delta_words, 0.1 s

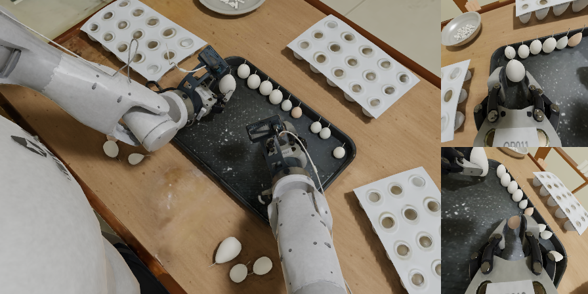R 133 809 468, -4 34 94, 92 -36 17, 23. L 10 807 588, 63 42 65, 66 16 -74, 37. Camera 859, 0 88 47, 100 0 0

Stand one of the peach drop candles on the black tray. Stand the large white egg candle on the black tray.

R right 1 down 8 away 1 tipaway 2 cw 2 tipleft 2 close 4 L right 2 down 7 away 3 ccw 2 tipright 2 close 4
